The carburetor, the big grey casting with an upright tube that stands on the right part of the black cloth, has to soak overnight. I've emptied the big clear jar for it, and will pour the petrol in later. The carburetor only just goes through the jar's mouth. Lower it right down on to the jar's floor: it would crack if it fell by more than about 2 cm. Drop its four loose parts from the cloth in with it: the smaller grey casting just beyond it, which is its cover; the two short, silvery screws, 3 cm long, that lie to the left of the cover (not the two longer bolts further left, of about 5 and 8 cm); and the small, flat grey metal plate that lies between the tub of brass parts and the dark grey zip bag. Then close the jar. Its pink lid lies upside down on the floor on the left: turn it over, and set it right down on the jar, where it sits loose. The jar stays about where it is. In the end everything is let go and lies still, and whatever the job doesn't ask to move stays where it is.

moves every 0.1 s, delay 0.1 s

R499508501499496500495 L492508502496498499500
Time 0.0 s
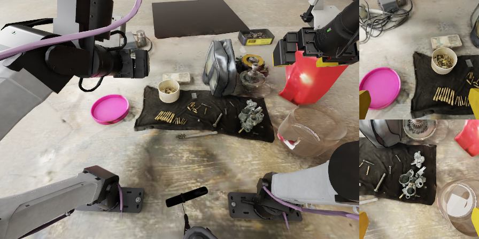C552 R576564342503587549600499495094 L463566349500556583600501499095

R499517503498492500495 L483517504492497498500
R497534506495483499490 L467535508484494497495
R495545509494476499490 L458549510477493496495
R494553512494470499490 L453561511472494495490
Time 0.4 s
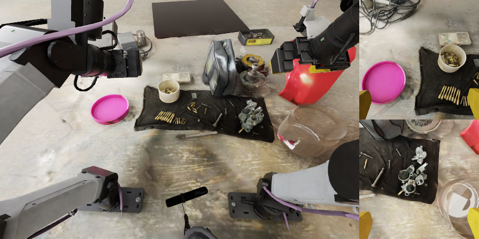C552 R576573343499591542600499506082 L452572351493565576599498510091

R493558515494466499490 L453564510470496494490
R494556516495466499490 L454566509470497493490
R493551516496467499490 L454562508471497492490
R494541514498471499490 L453557510472496492490
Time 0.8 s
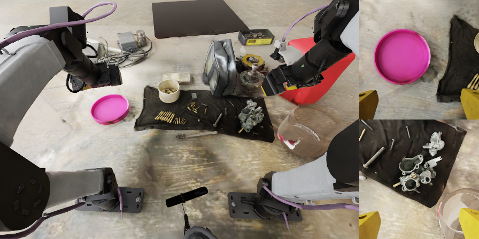C552 R574593346488595530594501535068 L433596355491588547597498524076

R495535512499474500490 L451553513473495492490
R494526508499479500490 L451549513475495493490
R494521505499483501490 L453548510475494494490
R494512502500489502490 L460541505478495495490
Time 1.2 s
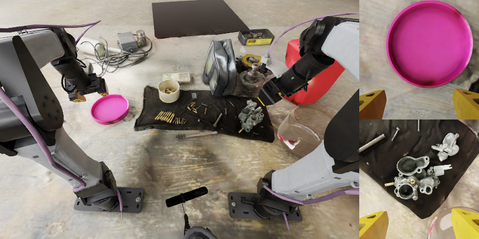C552 R574602349485596525585500553053 L416614361495598520594498534060

R495507500500493502490 L466534502480496496490
R494504499499496503491 L475524498484497497490
R494503498499497503495 L480518496486498498490
R494503497498498503500 L489510492490499498490
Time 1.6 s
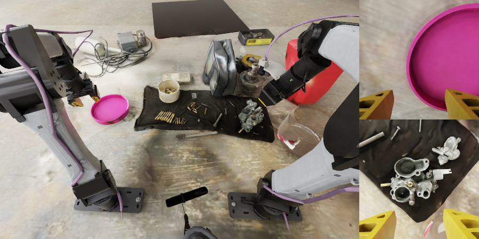C552 R574603350484595526582498557041 L406624365498600505592500539046

R494503497498498503500 L495505490493500499490
R495503497498498503500 L499502489494501499494
R494504497498498503500 L499501491495501499500
R494503497498498503500 L499501492495501499500
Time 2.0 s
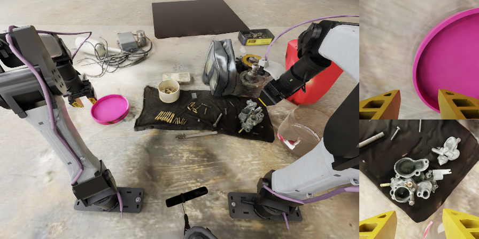C552 R574603350484595526582498557041 L405625364498600503592500539036

R494504497498498503500 L499501492496501499500
R494503497498498503500 L499501493496501499500
R494503497498498503500 L499501493496501499500
R494503496498498503500 L499501493496500499500
R494503496498498503500 L499501493496500499500
R494504497498498503500 L499501493496500499500
R494503497498498503500 L498501493496500499500
R494504496498498503500 L499501493496500499500
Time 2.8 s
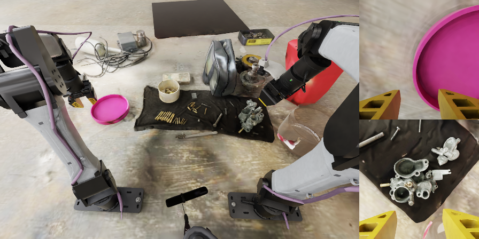C552 R575603350485595526582498557041 L406625364499600502592500539036

R494504496498498503500 L498501494497500500500
R494504496498498503500 L499502495497501500500
R494503496498498503500 L499502495497501500500
R494503496498498503500 L499502496497501500500
R495503497498498503500 L499502496
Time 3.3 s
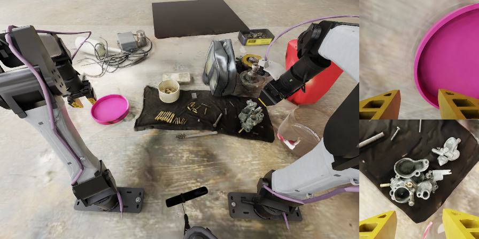C552 R574603350484595526582498557041 L405625364499600501592501539036

R495503497498498503500 L499502496
R495503496498499503500 L499502496
R495503496498499503500 L499502496
R495503496498499503500 L500502496
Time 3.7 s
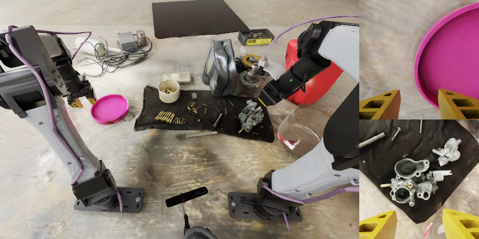C552 R574603350484595526582498558041 L405625363498600500592501539036

R496503497498499503500 L500501497
R496502497498499503500 L500500498
R496502497498499503500
R496502497498499502500
